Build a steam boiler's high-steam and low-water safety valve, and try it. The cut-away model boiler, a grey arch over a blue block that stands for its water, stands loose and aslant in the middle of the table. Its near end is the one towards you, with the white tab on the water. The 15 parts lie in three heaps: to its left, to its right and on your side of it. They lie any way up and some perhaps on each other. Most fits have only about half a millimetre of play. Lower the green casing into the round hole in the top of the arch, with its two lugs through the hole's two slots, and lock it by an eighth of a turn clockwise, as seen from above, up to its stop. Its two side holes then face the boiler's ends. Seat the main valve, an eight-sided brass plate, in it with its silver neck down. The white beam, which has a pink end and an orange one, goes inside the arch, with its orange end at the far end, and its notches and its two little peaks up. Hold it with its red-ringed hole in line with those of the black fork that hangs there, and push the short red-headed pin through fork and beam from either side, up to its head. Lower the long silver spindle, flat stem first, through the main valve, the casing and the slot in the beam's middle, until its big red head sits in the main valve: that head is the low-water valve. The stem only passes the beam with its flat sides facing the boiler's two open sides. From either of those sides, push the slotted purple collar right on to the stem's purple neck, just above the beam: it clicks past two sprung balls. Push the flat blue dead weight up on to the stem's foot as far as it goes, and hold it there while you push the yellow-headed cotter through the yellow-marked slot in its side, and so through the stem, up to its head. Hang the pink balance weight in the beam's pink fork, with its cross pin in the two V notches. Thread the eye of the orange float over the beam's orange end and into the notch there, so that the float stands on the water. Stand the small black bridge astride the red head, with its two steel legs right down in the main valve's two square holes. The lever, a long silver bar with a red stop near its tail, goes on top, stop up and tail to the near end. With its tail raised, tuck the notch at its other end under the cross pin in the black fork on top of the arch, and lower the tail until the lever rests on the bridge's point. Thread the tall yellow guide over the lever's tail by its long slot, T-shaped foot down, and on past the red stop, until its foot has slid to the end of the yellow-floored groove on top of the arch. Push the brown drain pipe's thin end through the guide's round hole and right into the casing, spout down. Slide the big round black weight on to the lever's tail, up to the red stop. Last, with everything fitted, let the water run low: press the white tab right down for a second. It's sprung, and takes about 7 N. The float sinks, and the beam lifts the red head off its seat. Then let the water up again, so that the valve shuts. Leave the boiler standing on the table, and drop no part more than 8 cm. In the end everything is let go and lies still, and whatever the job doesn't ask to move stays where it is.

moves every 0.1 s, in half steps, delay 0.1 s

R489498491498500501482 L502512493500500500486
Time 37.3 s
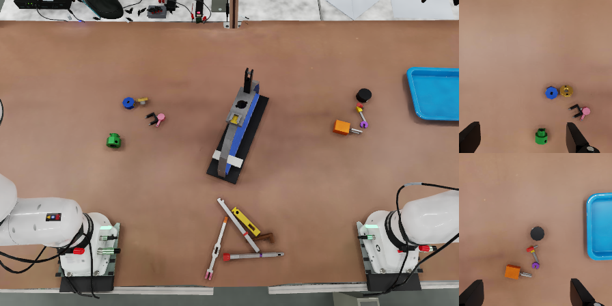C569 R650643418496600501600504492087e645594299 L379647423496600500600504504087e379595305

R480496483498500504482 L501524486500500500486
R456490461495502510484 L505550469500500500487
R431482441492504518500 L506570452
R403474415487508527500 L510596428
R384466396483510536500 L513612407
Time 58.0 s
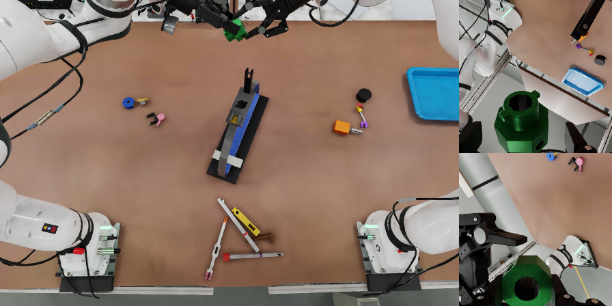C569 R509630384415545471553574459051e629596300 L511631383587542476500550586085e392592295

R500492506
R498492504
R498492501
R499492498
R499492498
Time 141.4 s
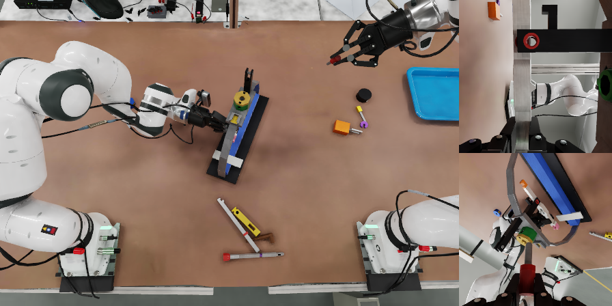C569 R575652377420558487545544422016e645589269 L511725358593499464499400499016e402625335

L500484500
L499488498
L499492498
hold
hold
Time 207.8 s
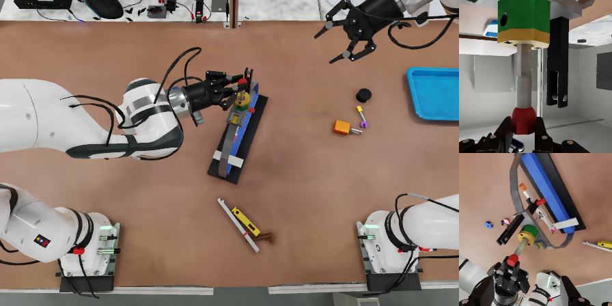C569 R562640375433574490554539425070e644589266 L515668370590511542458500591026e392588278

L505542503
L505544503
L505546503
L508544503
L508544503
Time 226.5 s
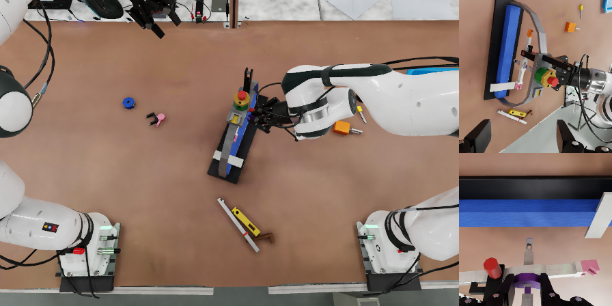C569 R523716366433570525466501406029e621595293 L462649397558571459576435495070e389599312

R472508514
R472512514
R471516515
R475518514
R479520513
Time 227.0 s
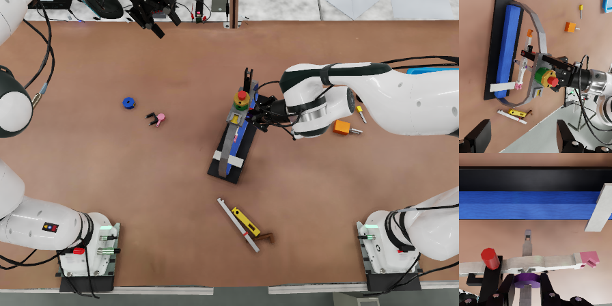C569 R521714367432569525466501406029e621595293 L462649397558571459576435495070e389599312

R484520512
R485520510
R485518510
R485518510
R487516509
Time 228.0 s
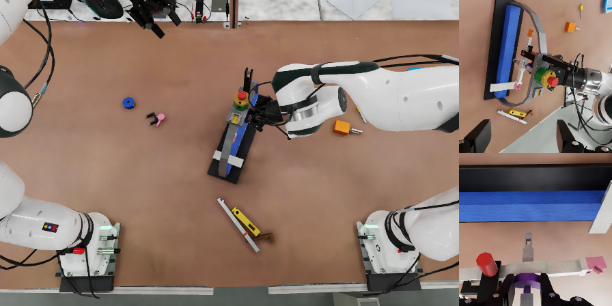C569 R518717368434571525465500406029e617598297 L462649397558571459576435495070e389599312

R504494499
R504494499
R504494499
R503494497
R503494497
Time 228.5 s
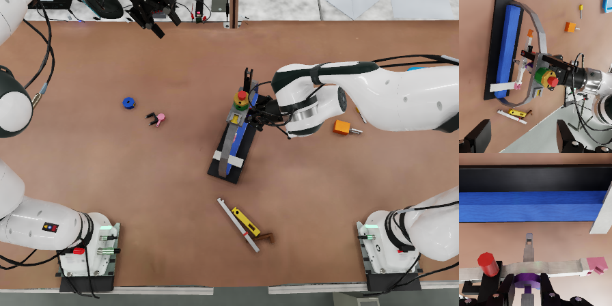C569 R518718369434571525465501406029e617598297 L462649397558571459576435495070e389599312

R502494496
R502494496
R502496496
R502498496
R502498496
R502500496
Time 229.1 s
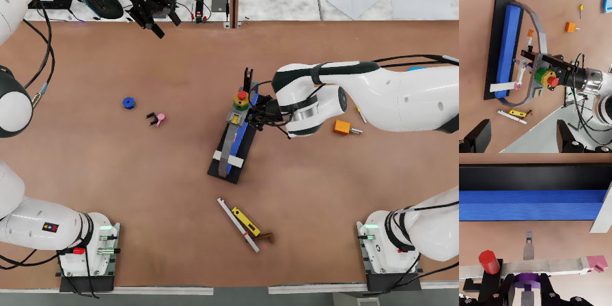C569 R518717369434571525465501406029e618597297 L462649397558571459576435495070e389599312

R505500496
R503502497
hold
hold
hold
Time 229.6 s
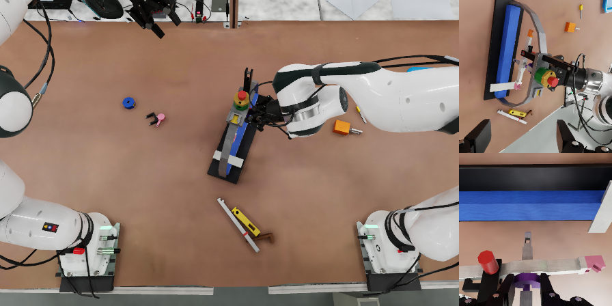C569 R518717368434571525465500406029e618597296 L462649397558571459576435495070e389599312

hold
R500500503
R498500504
R498500504
R498500504
R498500504
R498500504
R498500504
R498500504
R498500504
R498500504
hold
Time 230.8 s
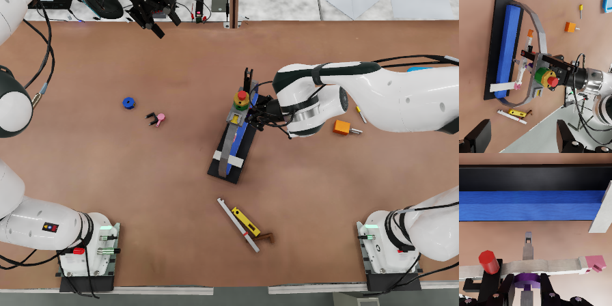C569 R518717368434571525465501406029e618597296 L462649397558571459576435495070e389599312

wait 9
R499504498
R499504498
R493504501
R489504502
R489504502
R490504501
R492504499
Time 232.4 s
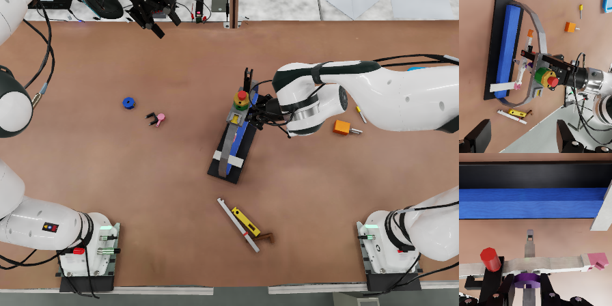C569 R518716369433570525465500406029e618597297 L462649397558571459576435495070e389599312

R493504498
R494504500
R494504500
R496502498
R496502498
hold
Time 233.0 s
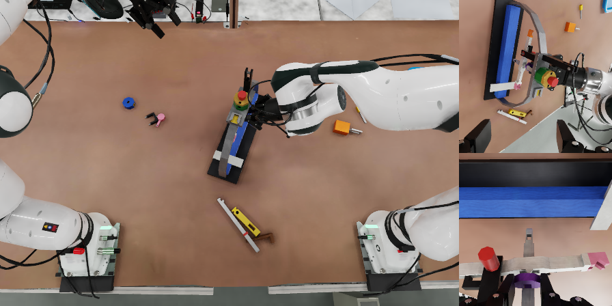C569 R517717369433570525466500406029e617598297 L462649397558571459576435495070e389599312

hold
hold
hold
hold
R498502501
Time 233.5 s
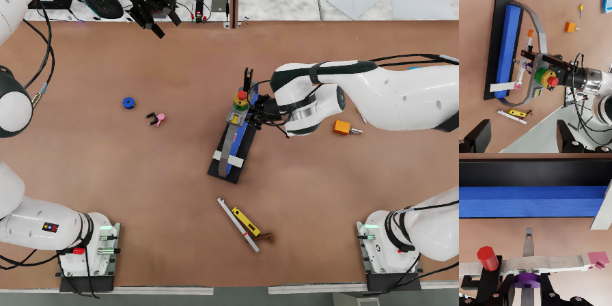C569 R516717369433570525465500406029e617598297 L462649397558571459576435495070e389599312

R493502501
R491502502
R489502502
R487502503
R484502503
R483502504
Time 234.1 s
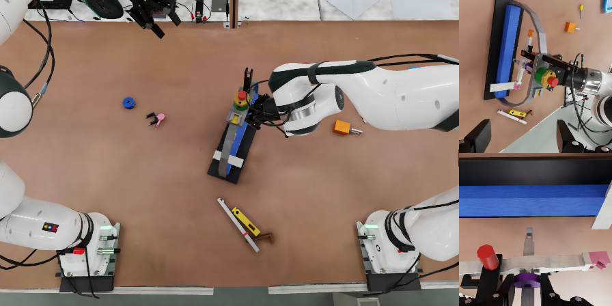C569 R516717370434571525465501406029e617598298 L462649397558571459576435495070e389599312

R483502504
R485502505
R485502505
R489502502
R493502501
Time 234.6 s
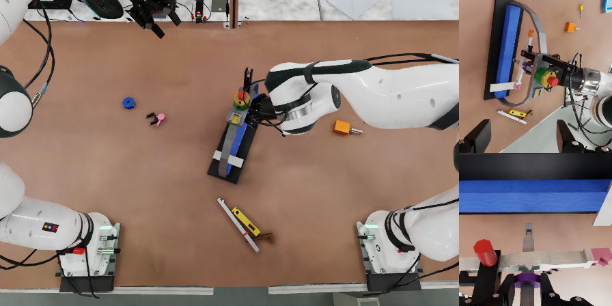C569 R514717371434571525465501406029e616599299 L462649397558571459576435495070e389599312

R493502501
R493502501
R493502501
R493502501
R493502501
R493502501
R494502500
R496502501
R493502501
R491502502
R491502502
R491502502
R491502502
R491502502
R491502502
R491502502
R491502502
R491502502
R496502501498498501534
R502500499500500500534
R502500499500500500534
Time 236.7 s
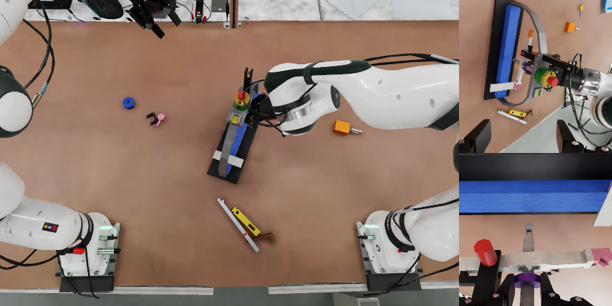C569 R513717371434571525465501406034e615599299 L462649397558571459576435495070e389599312

R503500497500500500525
R517490507500502500512
R529480515
R542470512
R552458508
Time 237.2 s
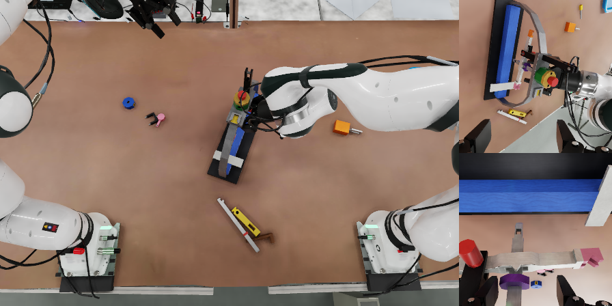C569 R511717368434571523466499406063e615599299 L462649397558571459576435495070e389599312

R571448505504500499500
R589440502506496498500
R615440504509488492500
R636444507511484488500
R663462518513476481500
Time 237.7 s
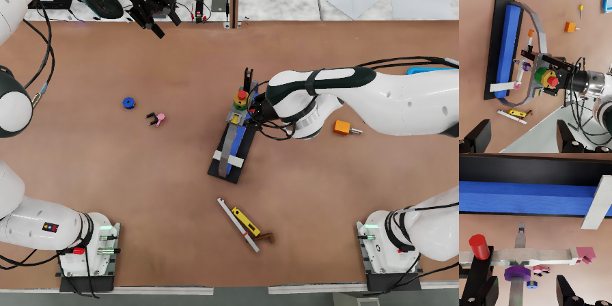C569 R517713368435573521471502404062e619596294 L462649397558571459576435495070e389599312

R671482508510466478500
R680504498508452472469
R683516495508444469469
R680520495508438469471
R675520494508432469487
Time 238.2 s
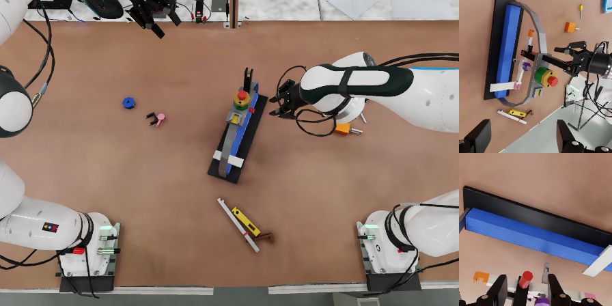C569 R543712375444582511499513401038e630592288 L462649397558571459576435495070e389599312

R668520495508426472500
R661520496506422474500
R652518501502418477500
R644518508499418480500
R636522517494416484500
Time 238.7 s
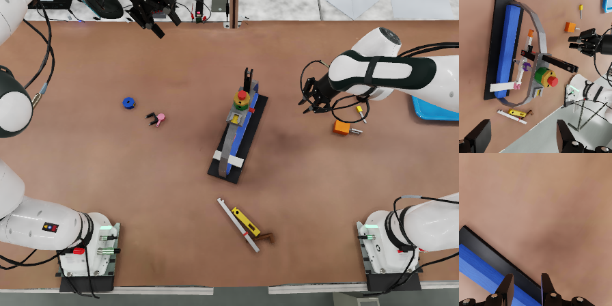C569 R573718378462592493548513413031e635592290 L462649397558571459576435495070e389599312

R632530524491416487500
R628536532488414489500
R626538536484414490500
R624540543479414494500
R623540547476416497500
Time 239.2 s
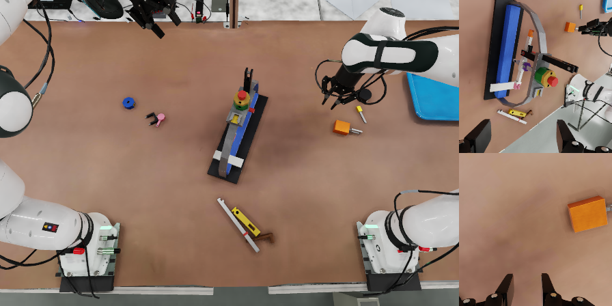C569 R597723384483595475586503450031e636595302 L462649397558571459576435495070e389599312

R623540557472418501500
R621542564470420502500
R619544574467424505500
R617548581466428506500
R613550582467436507500
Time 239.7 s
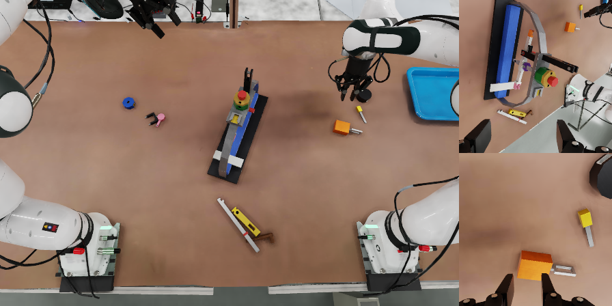C569 R620732396504591459600495499031e636608322 L462649397558571459576435495070e389599312

R609550580467444507500
R588550553472458508500
R569548528477468510500
R543534500482480507500
R527516482487488506500
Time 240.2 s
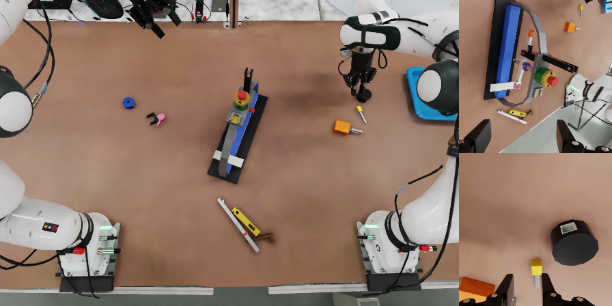C569 R637746409517585450596498528031e637626340 L462649397558571459576435495070e389599312

R514494477490492506500
R510480478492494507500
R510476481492496507500
R510476481492496507500
R510476481492496507500
R510476481492496507500
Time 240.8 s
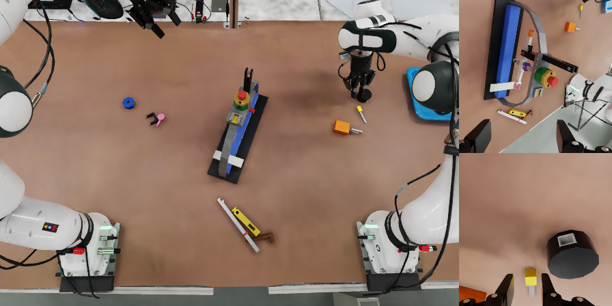C569 R638749409518584448595499531031e638629342 L462649397558571459576435495070e389599312

R508478482494498505500
R505482488
R501486489
R496494493
R493500492
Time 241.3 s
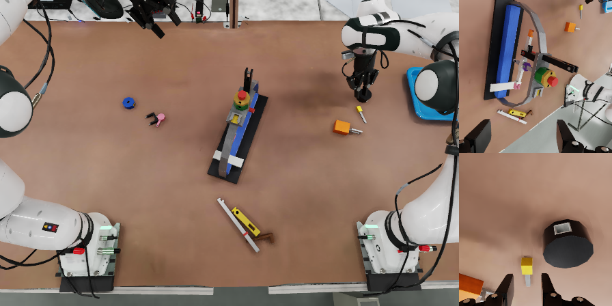C569 R640746408517583446595501533031e639628341 L462649397558571459576435495070e389599312

R493504492
R493504492
R493504495
R493502498
R494500502
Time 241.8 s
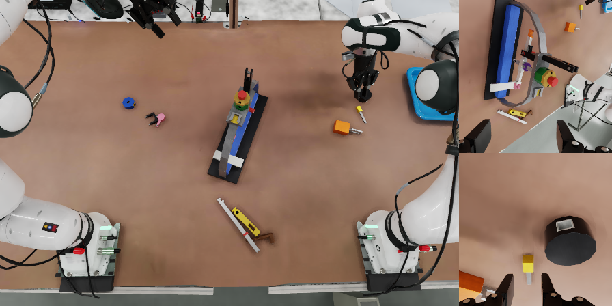C569 R640746406517582446595502532031e639628341 L462649397558571459576435495070e389599312

R495500504
R498502504
hold
hold
hold
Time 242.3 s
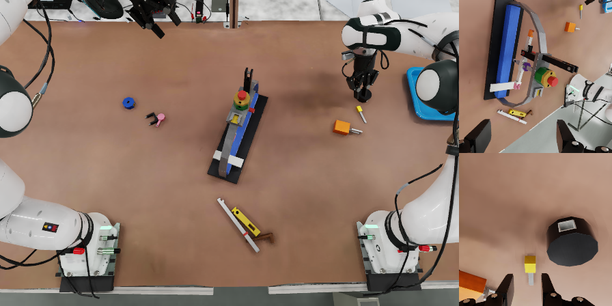C569 R639746407516583446595502532031e639628341 L462649397558571459576435495070e389599312

hold
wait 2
R502508496500500500494
R503514492502500499494
R507526483502500499494
R510532478
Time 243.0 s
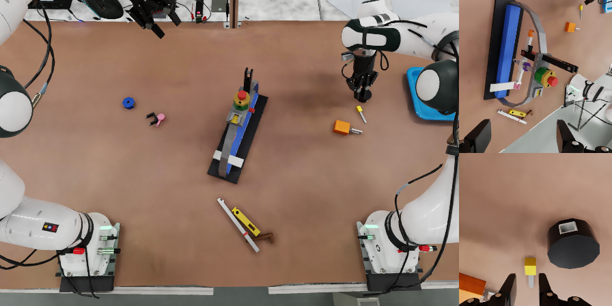C569 R639747406516583447595502532026e639628341 L462649397558571459576435495070e389599312

R510532475500502497500
R510530475
R510524478
R510522481
R507518483
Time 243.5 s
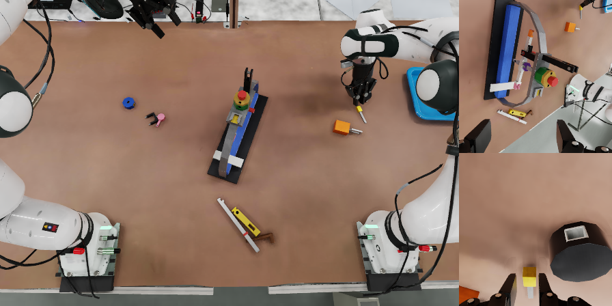C569 R641754402516583446595502532026e639628341 L462649397558571459576435495070e389599312

R507514486
R506510489
R506508492
R505504493
R505502496
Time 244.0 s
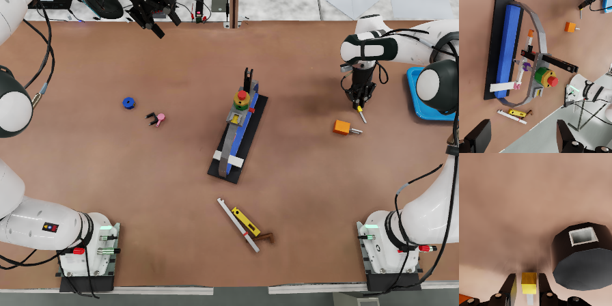C569 R641757400516583446595502532026e639628341 L462649397558571459576435495070e389599312

R503500497
R504498499
R504498499
R504496499
R504498499
R504498499
